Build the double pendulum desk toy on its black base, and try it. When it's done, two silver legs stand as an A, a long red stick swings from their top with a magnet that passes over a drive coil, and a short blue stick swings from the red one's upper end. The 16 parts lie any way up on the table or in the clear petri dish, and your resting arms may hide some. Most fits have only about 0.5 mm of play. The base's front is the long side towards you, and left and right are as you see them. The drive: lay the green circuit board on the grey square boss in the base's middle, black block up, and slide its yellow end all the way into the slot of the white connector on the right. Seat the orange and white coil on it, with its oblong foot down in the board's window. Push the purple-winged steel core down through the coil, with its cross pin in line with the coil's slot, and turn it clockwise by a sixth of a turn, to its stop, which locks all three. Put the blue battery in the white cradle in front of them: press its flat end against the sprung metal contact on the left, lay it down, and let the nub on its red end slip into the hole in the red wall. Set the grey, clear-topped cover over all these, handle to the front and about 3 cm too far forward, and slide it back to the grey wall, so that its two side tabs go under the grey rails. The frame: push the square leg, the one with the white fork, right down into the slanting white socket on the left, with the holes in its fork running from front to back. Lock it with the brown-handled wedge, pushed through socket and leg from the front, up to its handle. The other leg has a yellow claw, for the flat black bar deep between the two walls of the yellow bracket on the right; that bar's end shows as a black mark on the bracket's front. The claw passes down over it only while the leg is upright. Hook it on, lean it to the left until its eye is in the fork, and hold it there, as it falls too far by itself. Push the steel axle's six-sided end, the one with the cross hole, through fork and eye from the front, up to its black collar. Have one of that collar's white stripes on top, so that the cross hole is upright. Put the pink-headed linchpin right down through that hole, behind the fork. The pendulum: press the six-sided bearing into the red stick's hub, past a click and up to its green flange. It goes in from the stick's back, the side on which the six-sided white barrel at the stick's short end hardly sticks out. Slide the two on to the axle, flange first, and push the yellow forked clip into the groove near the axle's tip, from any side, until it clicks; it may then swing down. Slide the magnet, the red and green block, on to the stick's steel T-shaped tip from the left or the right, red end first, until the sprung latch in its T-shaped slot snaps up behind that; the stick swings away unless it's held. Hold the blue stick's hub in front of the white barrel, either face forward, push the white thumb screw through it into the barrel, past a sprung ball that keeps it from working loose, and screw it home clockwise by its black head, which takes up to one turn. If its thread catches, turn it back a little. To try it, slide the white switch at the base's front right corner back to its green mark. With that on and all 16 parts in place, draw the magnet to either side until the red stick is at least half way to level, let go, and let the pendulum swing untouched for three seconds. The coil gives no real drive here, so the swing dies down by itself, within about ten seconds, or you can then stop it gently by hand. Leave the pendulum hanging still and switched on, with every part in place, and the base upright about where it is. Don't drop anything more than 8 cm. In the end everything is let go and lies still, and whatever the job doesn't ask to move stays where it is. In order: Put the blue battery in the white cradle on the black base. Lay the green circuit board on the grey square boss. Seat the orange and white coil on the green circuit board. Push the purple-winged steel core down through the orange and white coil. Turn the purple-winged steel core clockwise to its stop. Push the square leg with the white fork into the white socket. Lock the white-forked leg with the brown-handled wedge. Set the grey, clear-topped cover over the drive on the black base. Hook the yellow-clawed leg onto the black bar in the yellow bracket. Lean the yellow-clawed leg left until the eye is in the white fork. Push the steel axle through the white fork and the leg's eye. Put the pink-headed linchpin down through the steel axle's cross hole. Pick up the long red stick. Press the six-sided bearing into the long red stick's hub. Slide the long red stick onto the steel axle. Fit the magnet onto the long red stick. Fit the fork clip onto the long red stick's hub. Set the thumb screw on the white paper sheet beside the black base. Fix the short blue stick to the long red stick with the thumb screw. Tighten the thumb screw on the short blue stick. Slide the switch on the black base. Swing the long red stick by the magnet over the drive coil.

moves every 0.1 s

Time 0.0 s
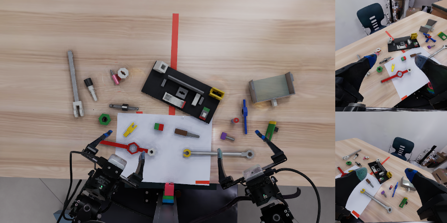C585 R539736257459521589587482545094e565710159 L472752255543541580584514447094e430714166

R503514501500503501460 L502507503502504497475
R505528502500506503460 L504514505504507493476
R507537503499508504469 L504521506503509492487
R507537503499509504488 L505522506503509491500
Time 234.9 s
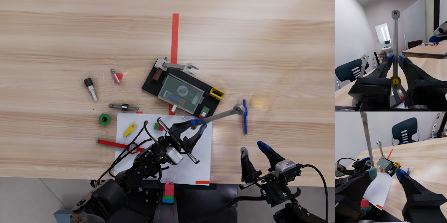C585 R550749254458525587588537531045e593687198 L522753268575465557566525429012e450739209

R471494504506493512500
R477496503504495510500
R482497505504497507500e497517493
R480496506504496507500e496519493
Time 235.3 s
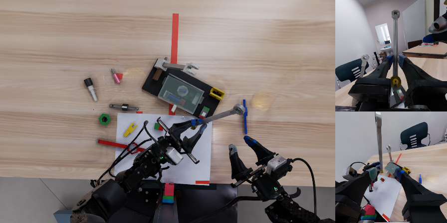C585 R540746257448511585578545543045e592694197 L522753268575465557566525429012e450739209

R479499502502496509500
R487501501502497506500
R491501504501499503500
R492501507
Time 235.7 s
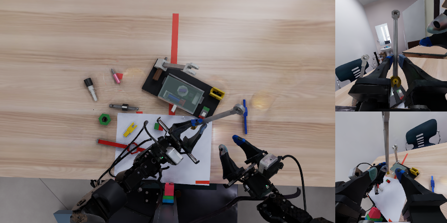C585 R534746257444506582573550546045e590700196 L522753268575465557566525429012e450739209

R493499508501500501500
R495499507
R495499507501500501500
R495499507
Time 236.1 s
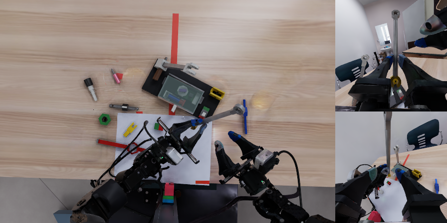C585 R531746259443504582572550547045e590702197 L522753268575465557566525429012e450739209

R495500507501500501500
R496500505
R499500503
hold
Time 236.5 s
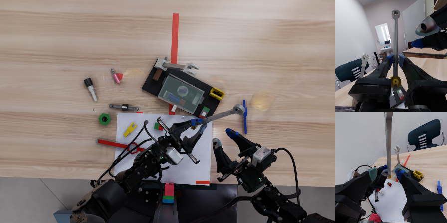C585 R530746261443504582572551548045e589704197 L522753268575465557566525429012e450739209

hold
hold
R497500510500501501476
R495499516501501502476
R496498514502501502488
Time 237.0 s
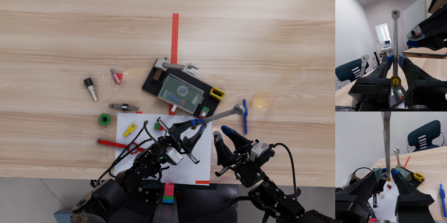C585 R529746265443502582571551548022e588706198 L522753268575465557566525429012e450739209

R497500511
R496500510
R497499509
R498500507
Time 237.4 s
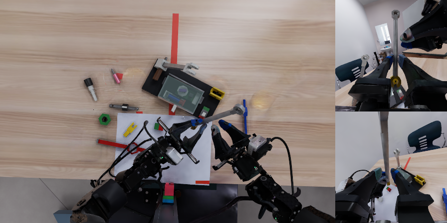C585 R527746268443501582571551548022e587709199 L522753268575465557566525429012e450739209

R498500506
R497500506
R496500507
R497500507
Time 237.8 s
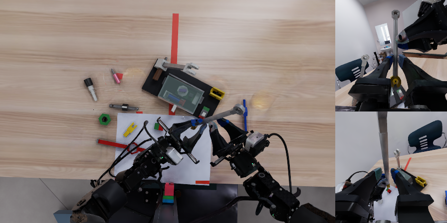C585 R526746270443501582571552548022e586710199 L522753268575465557566525429012e450739209

R499500504500501500478
R500500501500501500478
R500500501500501500488
R501501501500501500488
R501501500500501500488
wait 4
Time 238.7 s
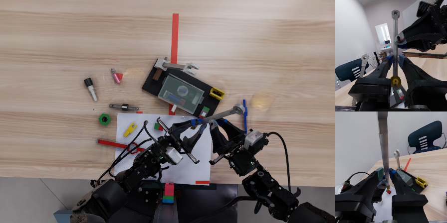C585 R525746271443501582571551548012e586711200 L522753268575465557566525429012e450739209

L501499500500500500514
L500499500500500500508
L500500500500500500505
hold
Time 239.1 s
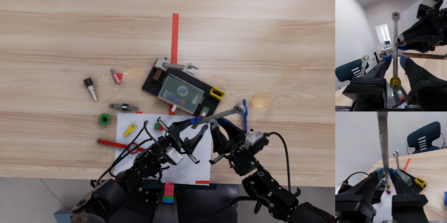C585 R526746271444501583572551547012e586711200 L522752268574464556566525429020e450739209

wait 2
L492505494
L484509488
L474515485497500501500
L469517486495500502500
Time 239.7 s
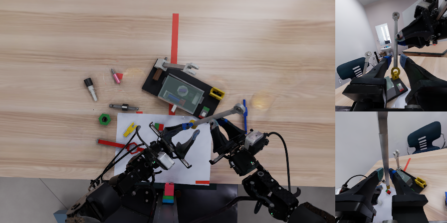C585 R525746271444501583572551547012e586711200 L515755264575466557566525429020e446738206

L476512490496500502500
R501502504501498497490 L476512496494501502540
R503504508502497494490 L471514500490502502540
R504504510503497493490 L469516502490501504536
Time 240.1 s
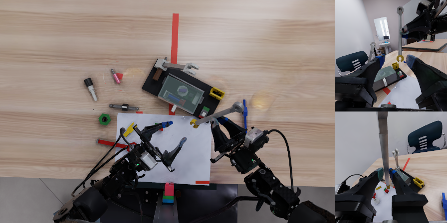C585 R526747273442503581573547550012e586711200 L504761263577474559564519425058e439736204

R504505513504496492490 L470516501490501504517
R505507516505495491490 L470516501489502504506
R506506516505496491490 L470517501490502504500
R507506516504496491490 L470517501490501504500
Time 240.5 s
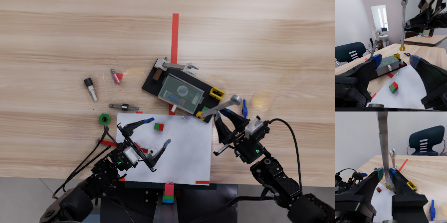C585 R528750278437506577574535558012e585712203 L493767263579486559561511421069e432732204

R506507516504495490490 L468518502489501504500
R506507516504496491490 L469515503491501504500
R507508518505495489490 L472514502492501504500
R507509519505494487490 L474512503492501503500
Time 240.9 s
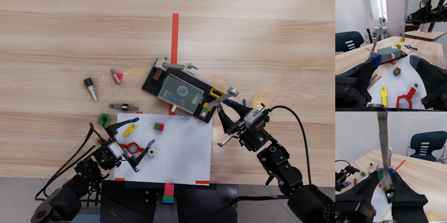C585 R530753284432511572573520566012e583714207 L482773263581498559559502419069e428729204

R507506515504497492490 L481509502495501503500
R505506513503497493490 L492504501
R504508513503495491490
R506506515504496491490
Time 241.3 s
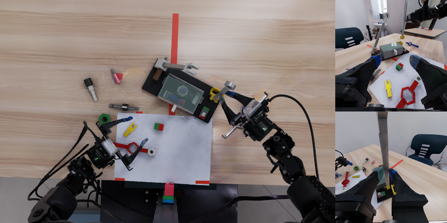C585 R532756289429515569570508571012e581715212 L478774264581501559559501419069e427729205

R505503510503498495490
R502505505
R500507503501499498490
R500507504
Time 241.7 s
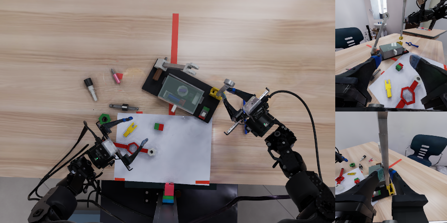C585 R533758291428517568569504572012e580716214 L478774264581501559559501419069e427729205

R501505505501500498490
R501505504501499498490
R501506504
R501504504501500499490
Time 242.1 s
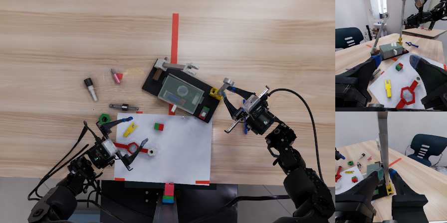C585 R533761292428518567568502573012e578717215 L478774264581501559559501419069e427729205

R500501503
R500499502
R500499502
hold
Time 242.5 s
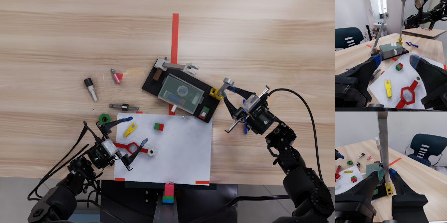C585 R534762292428518567568501573012e578718216 L478774264581501559559501419069e427729205

R499498501
hold
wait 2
R500500501500503500490
R500500501500505500490
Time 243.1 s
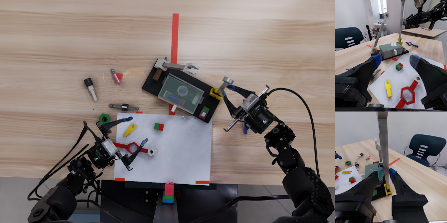C585 R533761293430518569570500571012e578718216 L478774264581501559559501419069e427729205

R500500499500506500490
R502503498500507500490
R501502498500507501490
R500501498499507501490
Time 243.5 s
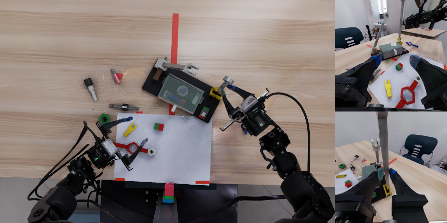C585 R534761294437517576577500564012e578718213 L478774264581501559559501419069e427729205

R500501498499507501490
R501501499500507501490
R500501499500507500490
R500501498499507500490
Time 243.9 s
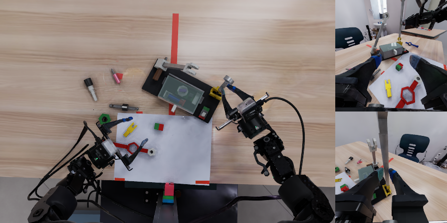C585 R534761294445517582583499556012e578719211 L478774264581501559559501419069e427729205

R499501498499507501490
R500502498499507501490
R500502498500507501490
R499501498500507501490
